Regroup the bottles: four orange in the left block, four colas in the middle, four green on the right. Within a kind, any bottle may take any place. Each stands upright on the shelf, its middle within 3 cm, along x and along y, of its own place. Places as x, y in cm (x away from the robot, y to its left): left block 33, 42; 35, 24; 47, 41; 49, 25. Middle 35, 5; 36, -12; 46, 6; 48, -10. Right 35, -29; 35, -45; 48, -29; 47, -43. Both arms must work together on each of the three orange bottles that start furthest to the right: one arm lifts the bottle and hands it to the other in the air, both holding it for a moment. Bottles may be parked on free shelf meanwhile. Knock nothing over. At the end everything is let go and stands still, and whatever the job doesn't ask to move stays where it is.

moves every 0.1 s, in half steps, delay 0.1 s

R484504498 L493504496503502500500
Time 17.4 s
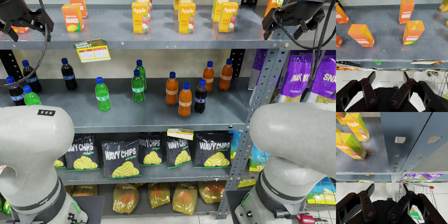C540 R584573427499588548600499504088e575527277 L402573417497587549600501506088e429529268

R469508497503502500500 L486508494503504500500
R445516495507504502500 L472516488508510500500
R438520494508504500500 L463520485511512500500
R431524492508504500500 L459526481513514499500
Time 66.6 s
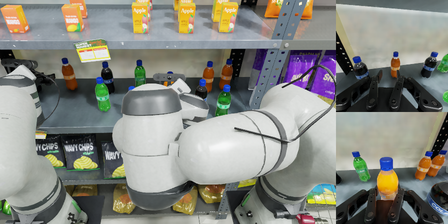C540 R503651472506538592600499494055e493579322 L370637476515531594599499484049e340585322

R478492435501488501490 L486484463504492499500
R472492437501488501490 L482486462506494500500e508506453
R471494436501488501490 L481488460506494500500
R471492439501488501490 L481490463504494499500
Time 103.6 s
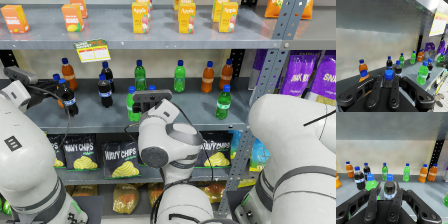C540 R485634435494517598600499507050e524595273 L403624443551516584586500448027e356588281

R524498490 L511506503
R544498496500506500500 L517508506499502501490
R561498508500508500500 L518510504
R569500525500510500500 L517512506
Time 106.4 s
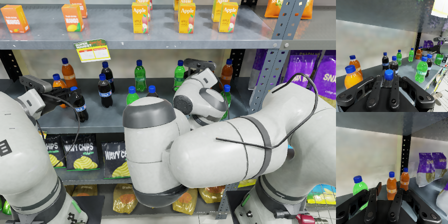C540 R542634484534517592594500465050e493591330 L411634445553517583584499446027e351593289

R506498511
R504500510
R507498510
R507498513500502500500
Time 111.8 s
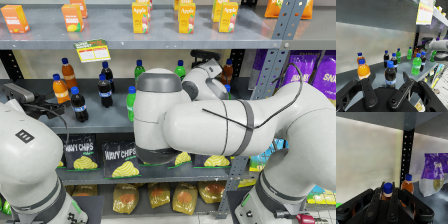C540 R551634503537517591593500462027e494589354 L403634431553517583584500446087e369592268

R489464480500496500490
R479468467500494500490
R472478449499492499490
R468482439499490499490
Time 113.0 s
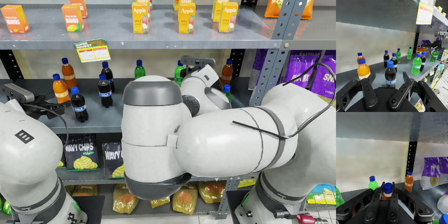C540 R533626474521518596598499479027e493577324 L403634431553517583584500446087e368591268

R461496440500490500490
R462496444500490500490
R460494444500492500490e532510416
R460496442501492501490e539520409
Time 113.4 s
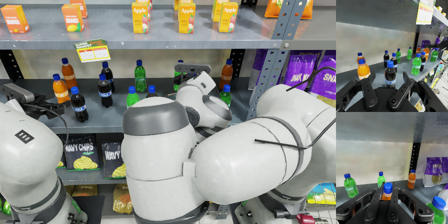C540 R524625462513518597599499486027e498577308 L403634431553517583584500446087e368590268

R457496441501492501490
R458494443501490499490
R458494451501492499490
R455494451500492500490
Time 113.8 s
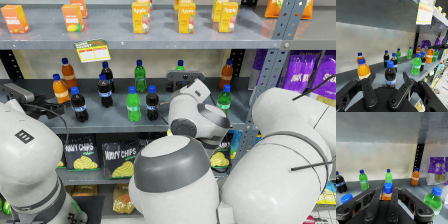C540 R516625451508518598600499492027e505580292 L403634431553517583584500446087e368590268

R453494451500492500490
R451492450501492499490
R450490454503492500490
R445490458503492500490
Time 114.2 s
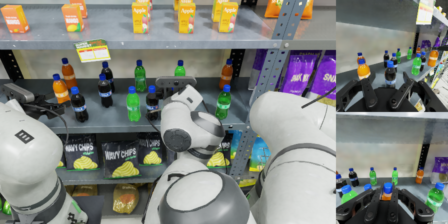C540 R505625439501518598600499500027e518581278 L403634431553517583584500446087e368590268

R441492463501492501490 L509502494499506501500
R440492470500494500490 L519504490497512503500
R437490472501492499490 L534508481496522504500
R435490474500492500490 L544510474493528504500
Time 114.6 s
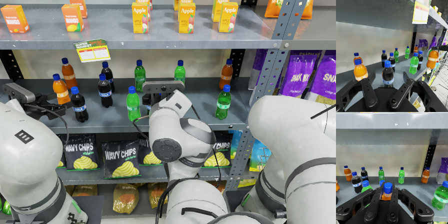C540 R492624431495518598600499506027e528586269 L406634430558519579581500441087e367588269

R435490479501492501490 L551512470491532506500e481460515
R437490484501494499490e511522494 L553512468491534508500e473456524
R441492488501494499490 L554512470493534507500
R446492491501496501490 L551512472493532507500
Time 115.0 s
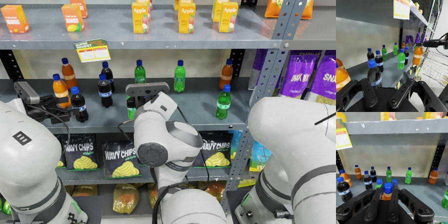C540 R481623427489518598599499511027e532588267 L416636424571525565567500426087e364582271

R453492492500496500490 L553514474494532506500
R456490495501496499490 L558514471494536508500
R460492497501496499490 L562514478496534510500
R465492498503496500490 L562514481496532510500
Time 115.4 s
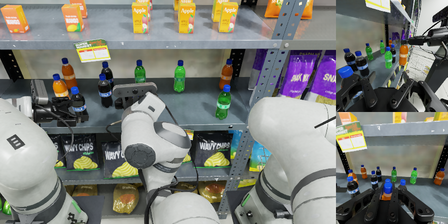C540 R471622424486518597599500514027e532590267 L428638418584531545547500412087e358578278

R467494501 L562512487496524507500
R469496500500496500490 L558510494496518507500
R473494501e489492506 L551508503499508504500
R476494501 L549506508500504503500
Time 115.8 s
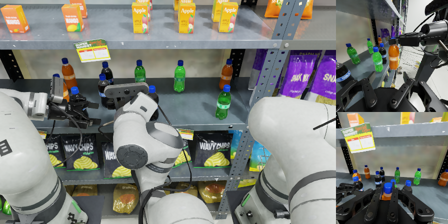C540 R465621423484518597599500516027e531592268 L441640415589536528530500405087e350575291

R479494501503498500490 L544504510
R479498498 L538504510
R483496500e493496504 L534504512
R483496500500498500490e490486504 L531504509
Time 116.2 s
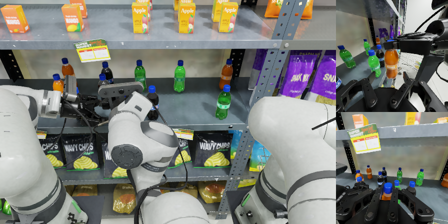C540 R460621423482517597598500518027e530592269 L451640417589537526528500404087e345575301

R487494501 L528504509
R491494503 L525504509e490514532
R494498503 L521504507e493514527
R497498503 L517502506
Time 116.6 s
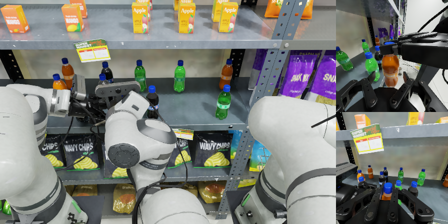C540 R458620423481518597598500519027e529590269 L457641419589537526528500404087e342575310

R497496503 L513502504
R497496503 L513502504
R499498501 L510504504
L510504504
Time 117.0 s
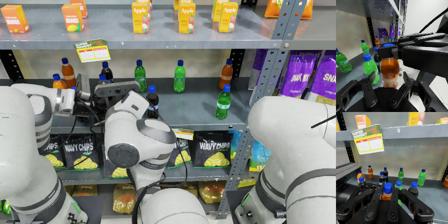C540 R457620423481518597598500519027e529590269 L461640420589537526528500404087e341577314

L510504504
L507504502
L503504500
L497504500
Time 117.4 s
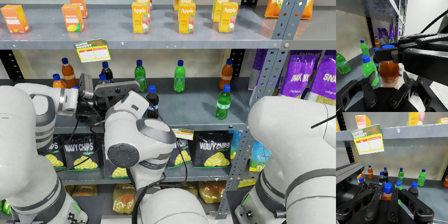C540 R457620423481517597598500519027e529590269 L463640420589537526528500404087e340576318

L497502500
hold
hold
hold
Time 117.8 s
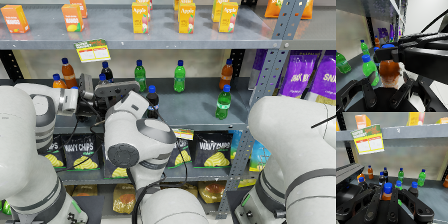C540 R457620423481517597598500519027e529590269 L463641420589537526528500404087e340576318

hold
hold
L500500500500500500460
L500500500500500500460
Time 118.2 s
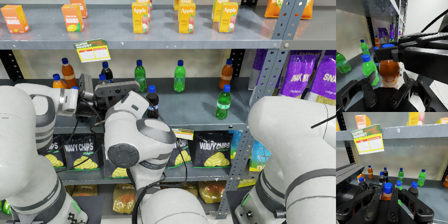C540 R457620423481517597598500519027e529590269 L463641420589537526528500404086e340576317

L500500500500500500460
L500500500499500499460
L500500500499500499460
L499500504500500500460
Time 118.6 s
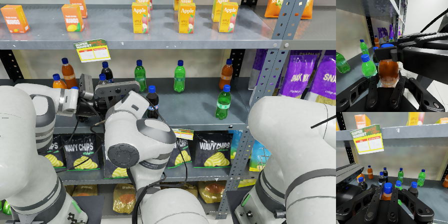C540 R458620423482517597598499519027e529590269 L463641420589537526528499404056e341577317

L497500503500500500460
L497500503500500500460
hold
hold
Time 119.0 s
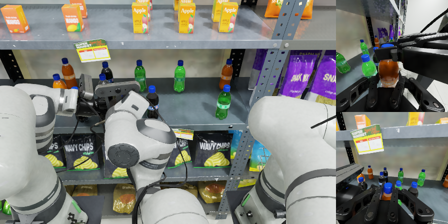C540 R458620423482517597598499519027e529590269 L463641420589537526528500404055e341577317

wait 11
R499498499500500500524
R499498499500500500524
R499498499500500500524
R503504503499500499516 L506496497
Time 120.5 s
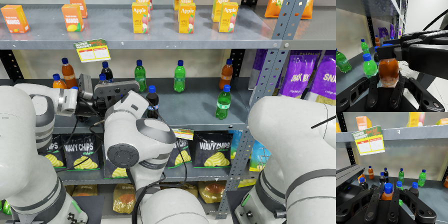C540 R457620423481517597598500519034e529590269 L462641421589537526528500404055e341577317

R504504504499500499507 L509494494
hold
R503500489
R505502473
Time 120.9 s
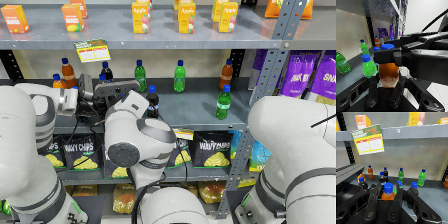C540 R457620423481518597598499519051e530590269 L462641421589537526528499404055e340577317

R512502452 L496504499
R516500439 L490506498500498500490
R523500444 L470514495500494500490
R527500456e558490474 L456520492500490500490e514516437
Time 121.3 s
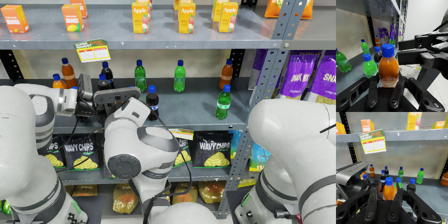C540 R459620413481518596598499520051e538591264 L461641421589537527529499404055e341577315

R538502488499504501500e528474486 L441526488501488501490e521518415
R548506506497506500500 L438524488501488501490
R551504523496506499500 L436522489501488499490
R552506530496504499500 L436520492500488500490
